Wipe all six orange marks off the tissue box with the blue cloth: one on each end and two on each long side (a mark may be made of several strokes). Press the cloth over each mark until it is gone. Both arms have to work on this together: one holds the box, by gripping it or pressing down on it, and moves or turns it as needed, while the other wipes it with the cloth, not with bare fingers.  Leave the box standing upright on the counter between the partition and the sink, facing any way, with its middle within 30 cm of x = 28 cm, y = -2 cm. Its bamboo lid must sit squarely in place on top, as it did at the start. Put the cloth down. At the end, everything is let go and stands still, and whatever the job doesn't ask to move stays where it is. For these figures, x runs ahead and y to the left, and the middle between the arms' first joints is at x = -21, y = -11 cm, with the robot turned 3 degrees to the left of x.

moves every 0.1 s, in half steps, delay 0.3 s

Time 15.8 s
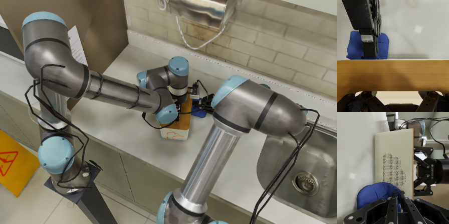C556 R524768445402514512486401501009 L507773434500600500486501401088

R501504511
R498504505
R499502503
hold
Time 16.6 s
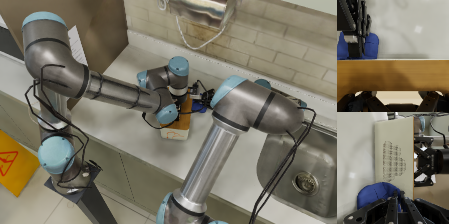C556 R525769451402513512487401502009 L507773434500600500486501401088

R498500496
R497500495
R495500485
R494498474
R493498468
R493498463
R494498470
R496498478
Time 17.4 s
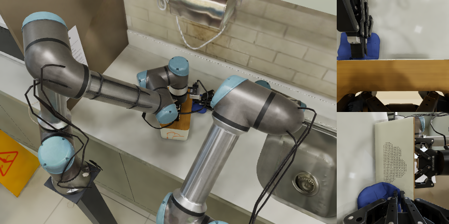C556 R524769450402513513487401502009 L507773434500600500486500401088

R497498486
R499498494
R500498496
hold
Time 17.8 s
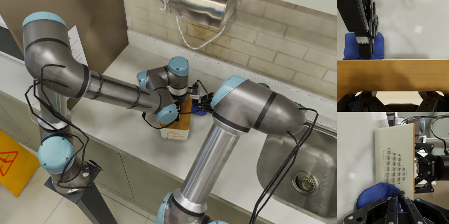C556 R524769446402513513487401502009 L506773434500600500486500401088

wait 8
R504496498 L502498499
R506496499 L502496499
R513496496 L489496501
R520496495 L477496502
R521496492 L454496507
R522496490 L431498509
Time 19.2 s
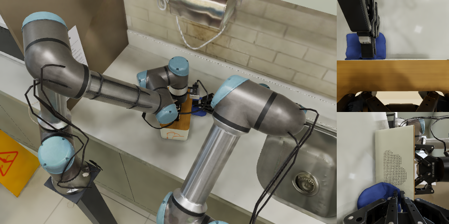C556 R524769445402513512487401502009 L506773434500600500486500401088

R515496486 L421500512500514500500
R509496482 L415500512500528500500
R504496480 L431500509500560500500
R501496479 L448500507500588500500
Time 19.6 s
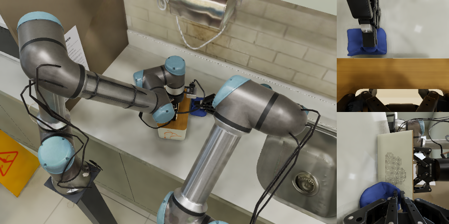C556 R526769444402513512487401502009 L502772434500600500486500401088

R501496479 L467500505500622500500
R500496482 L481500502500646500500
R502498486 L489500501500662500500
R501498488 L494498501500672500500
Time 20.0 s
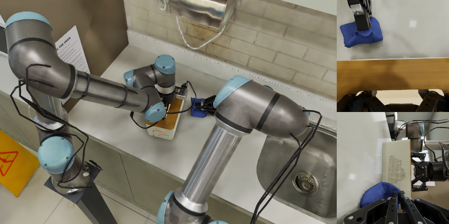C556 R526769442402513512487401502009 L494773436500600500465500406088

R497498493 L497498499500668500500
R494498496 L497498499502660499500
R483498497 L497500499502634499500
R474500497 L498500501502606499500
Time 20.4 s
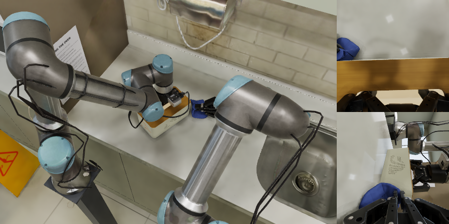C556 R526769440402513512487401502009 L492773436500600500416500446088

R469500495 L498502501500570500500
R468500493 L498502501501542502500
R472498483 L500502500501524502500
R478498473 L500504500501512502500
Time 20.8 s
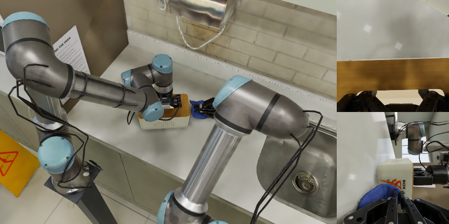C556 R524769439402513512487401502009 L492773436501600500400501501088

R481498451
R484498435
R487498431
R489498432
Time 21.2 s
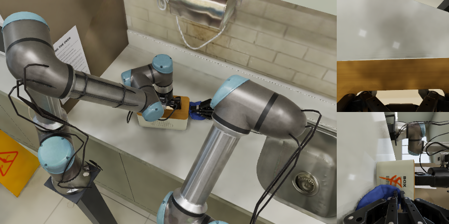C556 R520769437402513512487401502009 L492773436500600500401500515088

R491498449
R494498465
R497498479
R499498489
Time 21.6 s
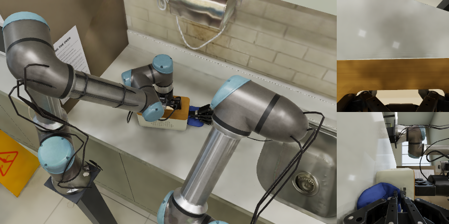C556 R519769430402513513487401502009 L492773436500600500401500515088

R499498494
hold
hold
hold
